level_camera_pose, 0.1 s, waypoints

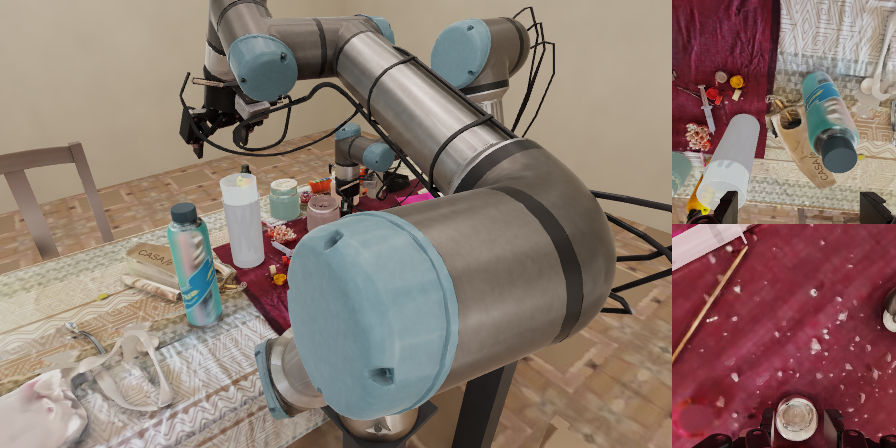R 35 662 1130, 0 100 0, -14 0 -99, 40. L -216 262 730, -30 88 36, -74 2 -67, 87. Camera 688, 0 50 86, 100 0 0
R509666533500600500486500401040 L446566433470588536426502433087

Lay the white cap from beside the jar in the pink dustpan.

R509667533500600499487499401040 L446566433470588536426502433088
